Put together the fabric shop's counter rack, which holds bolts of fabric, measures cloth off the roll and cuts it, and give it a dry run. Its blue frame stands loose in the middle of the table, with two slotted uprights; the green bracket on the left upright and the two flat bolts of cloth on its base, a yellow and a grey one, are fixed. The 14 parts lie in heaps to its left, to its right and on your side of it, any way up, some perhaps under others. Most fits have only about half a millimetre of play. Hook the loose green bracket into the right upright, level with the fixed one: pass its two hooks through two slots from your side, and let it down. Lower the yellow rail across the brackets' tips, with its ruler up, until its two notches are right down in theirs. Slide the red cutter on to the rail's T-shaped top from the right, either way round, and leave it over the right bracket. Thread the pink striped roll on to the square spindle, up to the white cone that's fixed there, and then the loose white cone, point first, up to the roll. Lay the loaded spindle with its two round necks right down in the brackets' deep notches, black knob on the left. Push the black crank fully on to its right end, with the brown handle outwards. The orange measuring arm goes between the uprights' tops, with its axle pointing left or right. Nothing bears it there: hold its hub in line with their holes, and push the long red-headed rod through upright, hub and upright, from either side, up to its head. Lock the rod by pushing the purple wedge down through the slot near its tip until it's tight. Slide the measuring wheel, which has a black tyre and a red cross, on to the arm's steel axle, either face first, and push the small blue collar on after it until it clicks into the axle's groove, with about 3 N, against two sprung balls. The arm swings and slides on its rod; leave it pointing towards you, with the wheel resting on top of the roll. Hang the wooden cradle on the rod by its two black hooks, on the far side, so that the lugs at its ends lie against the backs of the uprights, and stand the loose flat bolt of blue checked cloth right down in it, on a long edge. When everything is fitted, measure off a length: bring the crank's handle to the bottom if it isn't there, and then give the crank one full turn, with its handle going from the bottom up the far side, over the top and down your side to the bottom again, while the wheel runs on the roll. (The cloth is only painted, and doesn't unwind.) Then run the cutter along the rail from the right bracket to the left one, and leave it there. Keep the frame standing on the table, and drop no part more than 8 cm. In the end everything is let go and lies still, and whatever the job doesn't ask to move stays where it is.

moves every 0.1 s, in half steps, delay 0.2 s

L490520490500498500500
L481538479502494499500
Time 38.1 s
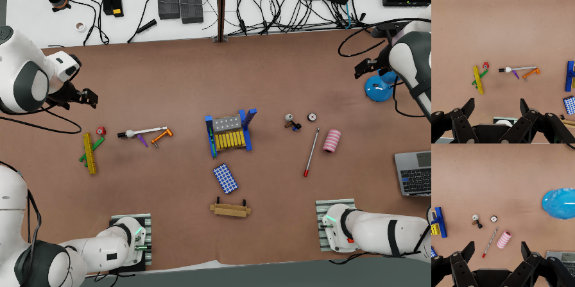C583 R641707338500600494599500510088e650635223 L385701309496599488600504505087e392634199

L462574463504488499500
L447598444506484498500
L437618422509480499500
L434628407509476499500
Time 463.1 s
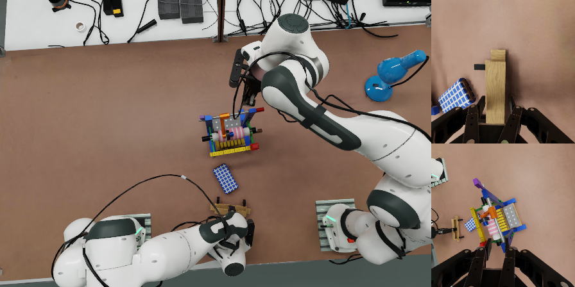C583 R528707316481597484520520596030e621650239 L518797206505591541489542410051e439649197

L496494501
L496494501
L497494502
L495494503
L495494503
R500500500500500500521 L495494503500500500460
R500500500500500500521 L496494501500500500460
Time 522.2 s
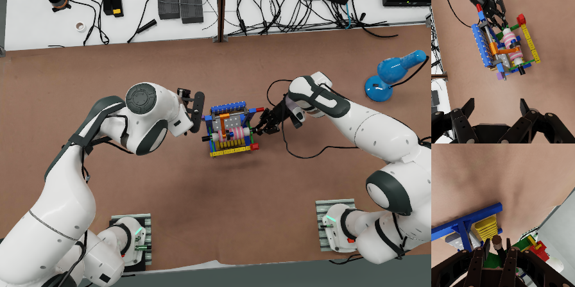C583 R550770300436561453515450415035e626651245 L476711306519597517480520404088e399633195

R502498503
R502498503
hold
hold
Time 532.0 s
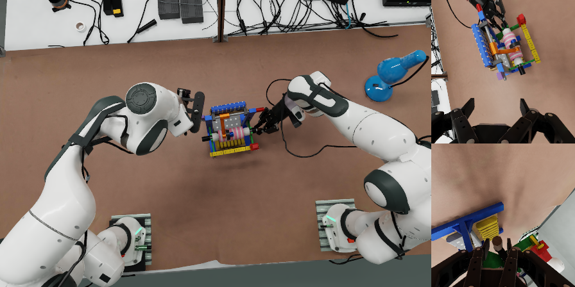C583 R549771301436561453515449415038e625652246 L476711306519597517480521404088e399633195

R511490502 L488480501
R523478509500502500500 L476458500
R541460521501500502500 L457428498
R554440529 L438402494
R562420509512476504500 L431394491
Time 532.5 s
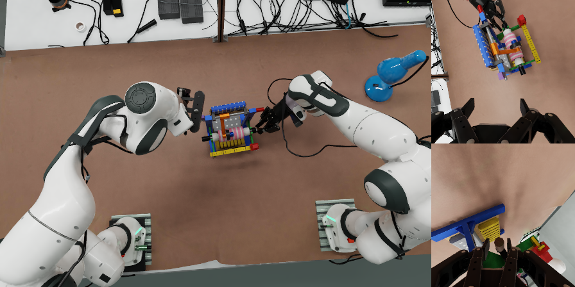C583 R551771302437562453514450415038e626652246 L476709307519597517480521404088e399633194

R565408489524456503500 L433398490
R556404464538436503500 L443418491
R541406447547424504500 L453436491
R528414438551418504500 L468464493
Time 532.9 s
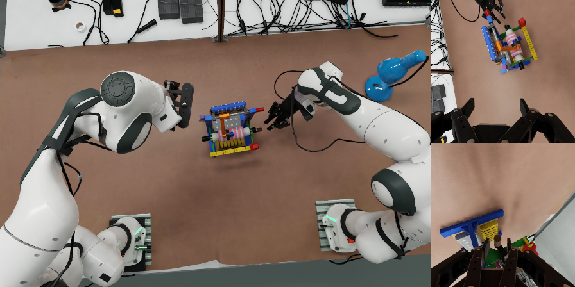C583 R561764305443566451523455414038e629649244 L469695307519597518482521404088e396633191

R516422431552414505500 L479482495498506501500
R502432426551412504500 L485494496498506501500
R495440426551412504500 L487498495498506501500
R481448430554412504500 L487498495498506501500
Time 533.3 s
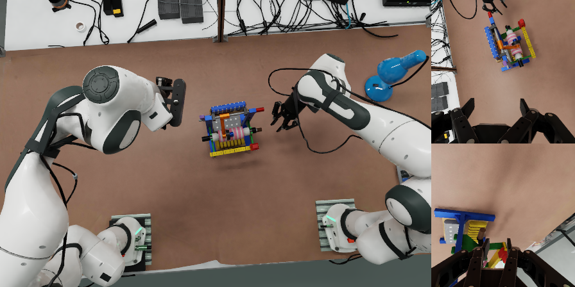C583 R566753299465579450556475421038e632642235 L465689306519597518483521404088e394632190

R472454434554412504500 L487498495498506501500
R459460436554412504500 L488496496
R448464439553412503500 L492496496
R436470442550412502500 L497494495
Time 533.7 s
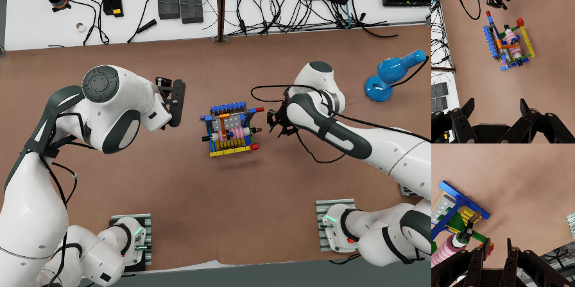C583 R563745292486592462585492448038e634637224 L464689306518597517481521404088e394632190

R427474443550412502500 L499496496
R430480451543422502500 L502498496
R437486458537430501500 L503500498
R457502469526448502500 L503502498
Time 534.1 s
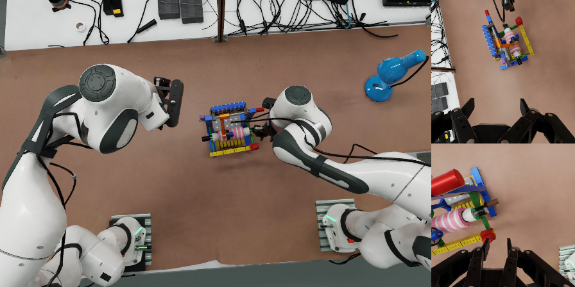C583 R553741286497598482598499481038e635634216 L463688306518597517480520404088e394632189

R474518479517460500500 L503502498
R492530488508474502500 L503502498
R503538493504484499500 L503502498
R505532494500488500500 L503502498
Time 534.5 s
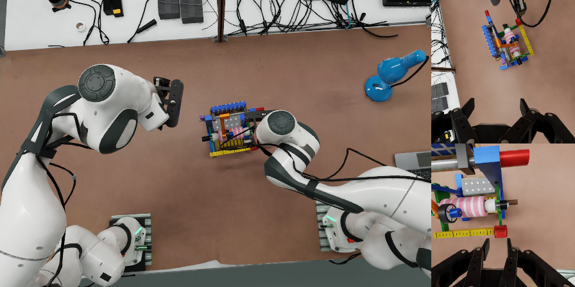C583 R543741281500600500600500510038e634634212 L463688306518597517480521404088e394632189

R504522495500490500500 L503502498
R502512496500492500500 L503502498
R501506497500492500500 L503502498
R499506496500492500500 L503502498
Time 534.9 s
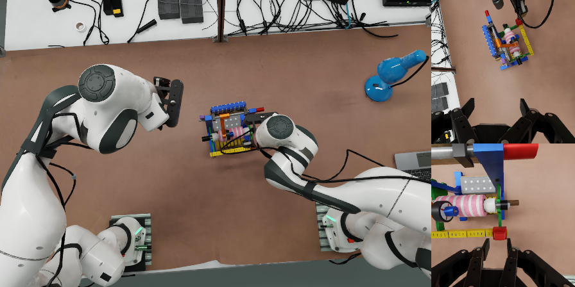C583 R544744280500600501599500513038e634634213 L463688306518597517480521404088e394632189

R499506496498492501500 L503502498
R499506496498494501500
R499504496
R499502496
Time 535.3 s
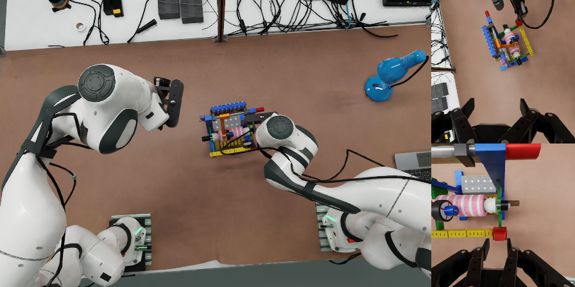C583 R544745280500600501599500515038e634634213 L464688306519597517480520404088e394632189

hold
hold
hold
hold
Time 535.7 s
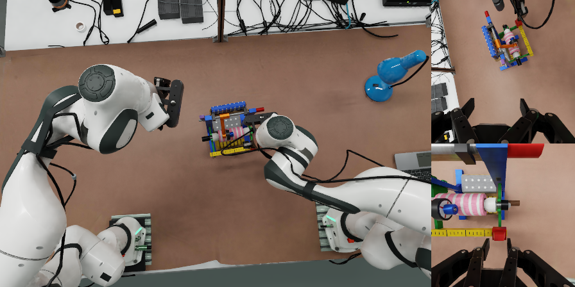C583 R544745280500600501599500516038e634634213 L464688306519597516480520404088e394632189

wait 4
R498512497
R499524498
R500536500
R500544500
R498544501
R498540501
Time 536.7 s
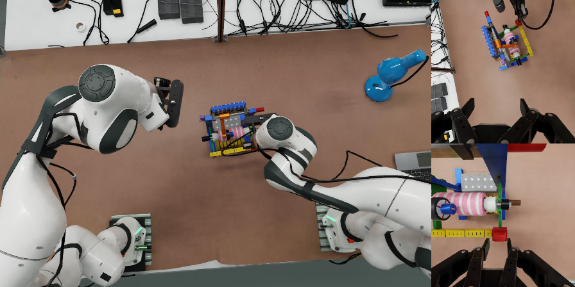C583 R544747280500600501599500516038e633634213 L464688306519597516480520404088e394632189

R498532501
R498526501
R494516502
R488510501
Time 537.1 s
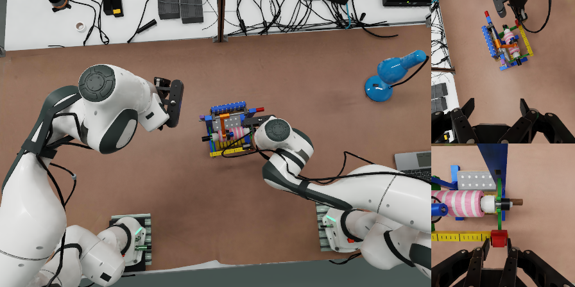C583 R544753280500600500599500516038e631635215 L464688306519597516480520404088e394632189

R479504497
R469502497
R452500494
R436500495
